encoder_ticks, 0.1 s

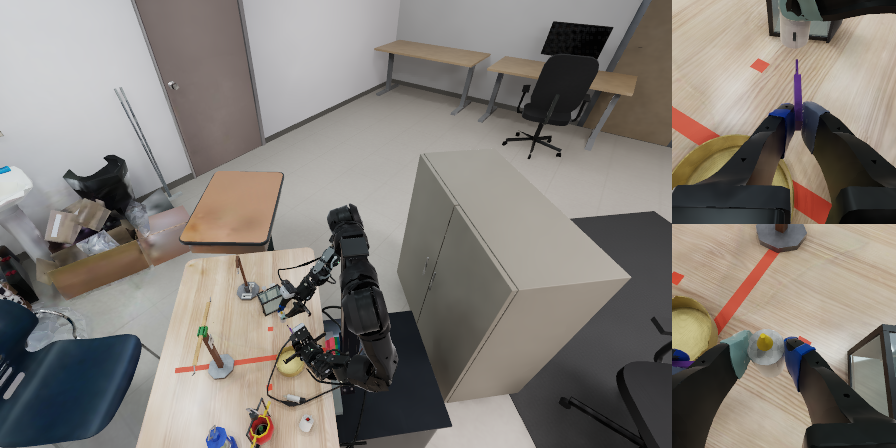R joints -15 41 -39 104 25 -15 3, 238 -94 115, 75 39 -54, 49 -87 5, 24. L joints 10 -16 31 77 9 -24 -17, 197 -31 77, 46 -80 -37, -86 -51 2, 4. Camera 123 560 1116, -10 -74 -66, -99 13 0
1877,2518,1609,3231,2328,1876,2081,24,2162,1864,2399,2920,2146,1775,1854,4

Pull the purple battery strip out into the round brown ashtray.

1878,2517,1611,3231,2330,1875,2079,11,2172,1854,2396,2919,2146,1777,1837,0
